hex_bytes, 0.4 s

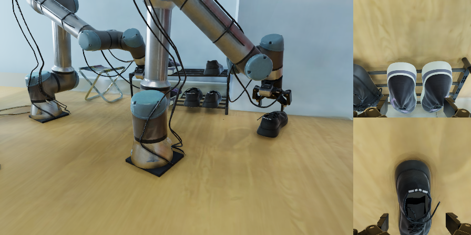R 410 308 861, 27 90 34, -78 0 62, 87. L -126 247 1113, 19 77 62, -95 -1 30, 87. Camera 426, 0 38 93, 100 1 0

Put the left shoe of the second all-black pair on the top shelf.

7F4807906800800800013800800800800800800000
